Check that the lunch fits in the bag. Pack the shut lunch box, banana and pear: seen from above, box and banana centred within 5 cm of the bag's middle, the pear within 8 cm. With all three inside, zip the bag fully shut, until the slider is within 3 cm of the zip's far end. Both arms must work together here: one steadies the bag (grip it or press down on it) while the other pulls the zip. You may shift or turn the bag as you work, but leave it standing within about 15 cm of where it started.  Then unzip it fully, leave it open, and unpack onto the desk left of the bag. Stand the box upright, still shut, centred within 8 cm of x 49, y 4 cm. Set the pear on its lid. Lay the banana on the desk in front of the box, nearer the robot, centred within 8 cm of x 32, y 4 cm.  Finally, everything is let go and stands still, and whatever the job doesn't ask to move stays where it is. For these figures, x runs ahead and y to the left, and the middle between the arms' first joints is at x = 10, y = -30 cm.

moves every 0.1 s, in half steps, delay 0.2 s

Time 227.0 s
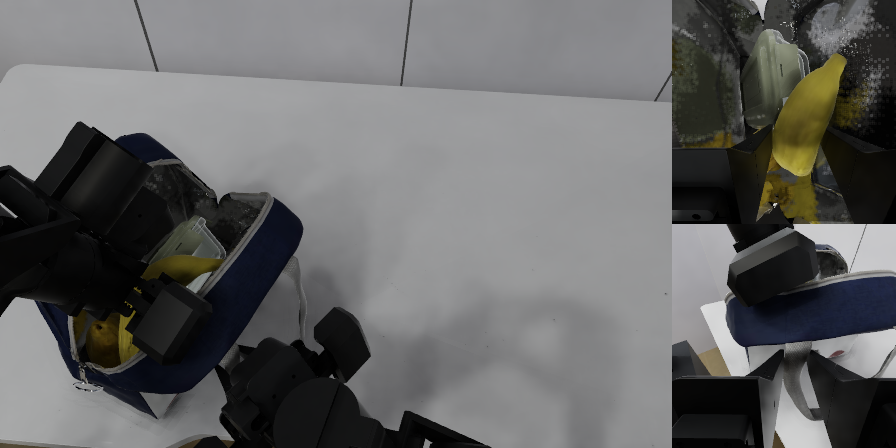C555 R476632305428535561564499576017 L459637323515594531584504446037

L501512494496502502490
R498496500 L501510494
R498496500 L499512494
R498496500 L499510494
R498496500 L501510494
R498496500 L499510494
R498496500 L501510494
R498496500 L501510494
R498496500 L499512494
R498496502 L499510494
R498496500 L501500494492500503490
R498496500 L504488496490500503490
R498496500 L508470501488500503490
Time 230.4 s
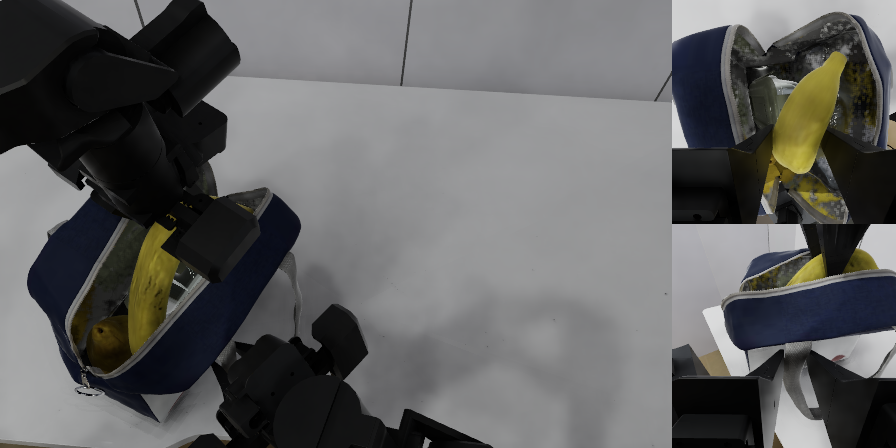C555 R476631305428533561564500577017 L468623331499599513584508446037

R500504500 L508496517503498506490
R500504500 L505498511
L501500506
R502504500
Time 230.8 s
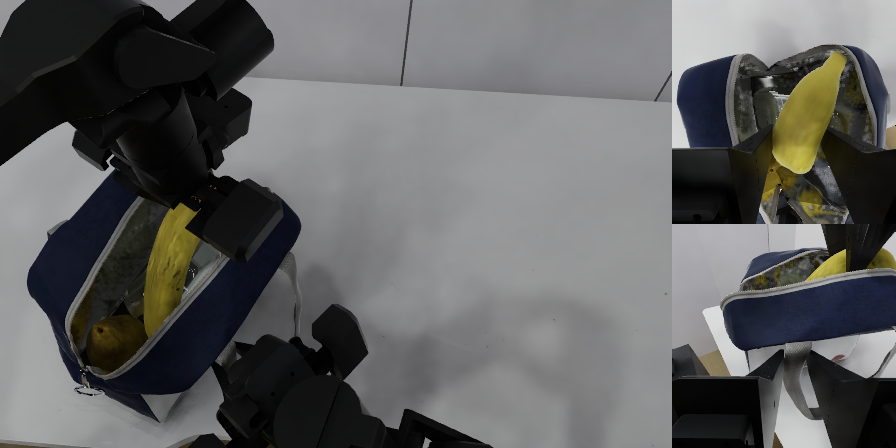C555 R476631305428533561564500577017 L471622336495599514584512447037

R502504500
hold
hold
R502504500
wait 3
L500502502500500502507
L502506504
L502504504
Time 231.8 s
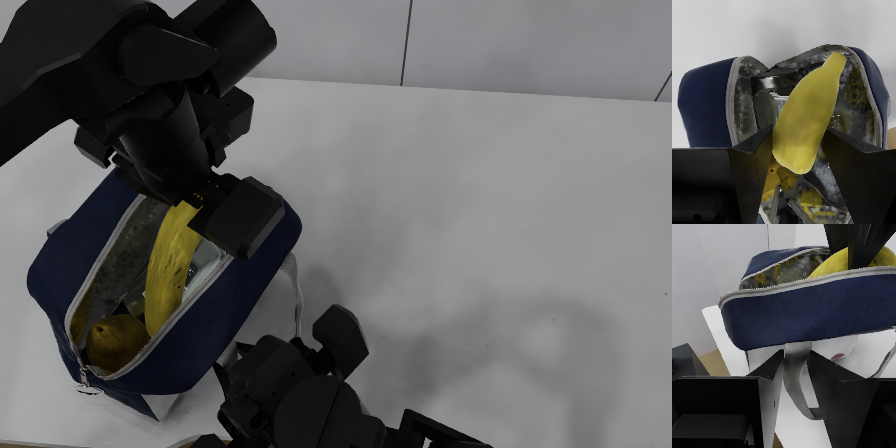C555 R476631305428533561564500577017 L471622336495599514584512448037

L500506504498500502507
L502508504
L502508504
L502508504498500502500
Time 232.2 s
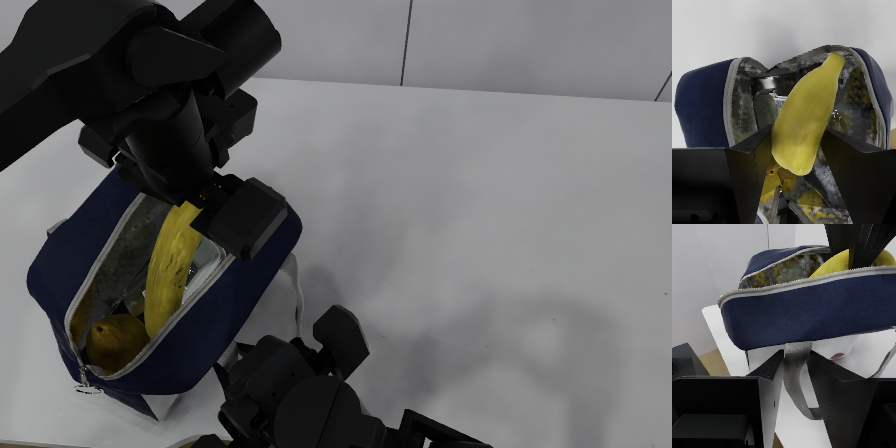C555 R476631305428534561564500577017 L471623337494599514584513447038

L500506504
L500506504
L502506504498500500500
L502508504
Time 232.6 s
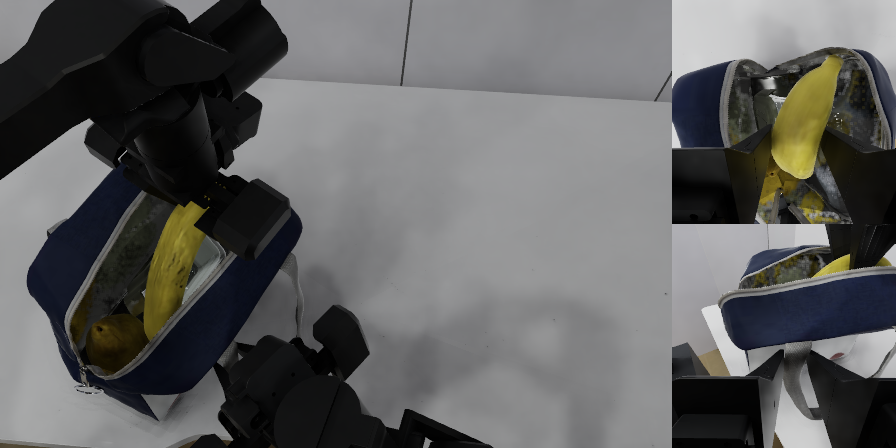C555 R476631305428534561564500577017 L471624338492599513584514447039

L502508504496502502500
L502506502
L502508504
L502508504
